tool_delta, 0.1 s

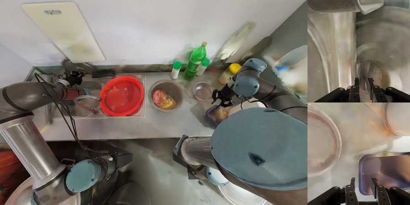R 429 644 271, -10 97 -23, 54 -14 -83, 36. L -652 746 613, 19 43 88, -1 -90 44, 20. Camera 776, 0 91 41, 100 0 0

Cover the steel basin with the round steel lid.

R500500500500500500499 L501502507500500500501
